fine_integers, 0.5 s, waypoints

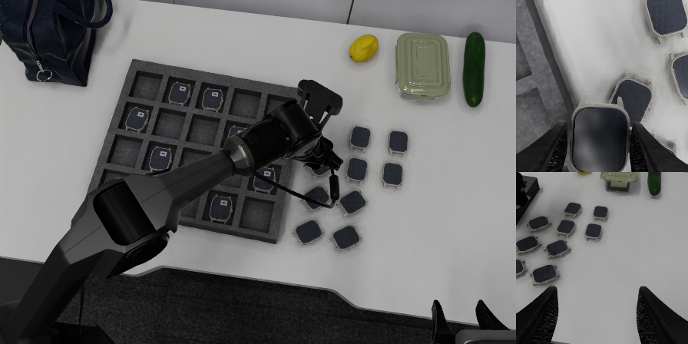R 118 -294 241, 84 8 -54, 12 -99 4, 47. L 394 -80 89, 29 -14 -95, -45 -89 0, 38. Camera 16 -40 936, 35 5 -93, 13 -99 0
11754,-29356,24128,-27275,-1963,-14904,4749,39361,-7979,8863,29468,-6990,4966,3755

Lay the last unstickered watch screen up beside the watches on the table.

11764,-29378,24116,-27294,-1958,-14906,4803,27958,-22215,7857,25719,-13631,5326,2540
